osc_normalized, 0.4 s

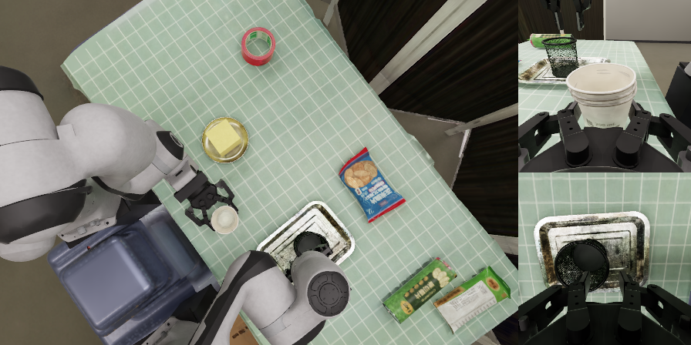R 405 -200 141, 0 0 -100, -100 -6 0, 40. L 287 -6 57, 14 -93 -34, -99 -15 0, 62. Camera 391 -19 1036, 5 7 -100, 84 -54 0

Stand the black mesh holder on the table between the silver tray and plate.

[-0.009, -0.008, -0.089, 0.000, 0.000, 0.000, 0.05, 0.001, 0.000, 0.003, 0.000, 0.000, 0.000, -0.44]
